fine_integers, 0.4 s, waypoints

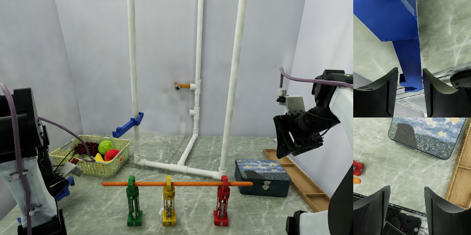R 182 -317 232, 64 19 -74, 29 -96 0, 45. L 131 434 41, -1 0 -100, -52 -86 1, 32. Camera -321 -11 520, 94 3 -35, 3 -100 0
18243,-31681,23211,-28109,-4137,-10785,4521,13097,43373,4125,30213,-8415,-84,3188

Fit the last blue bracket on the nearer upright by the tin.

18244,-31667,23206,-28113,-4136,-10760,4638,17046,33423,18460,31022,-3449,4215,0
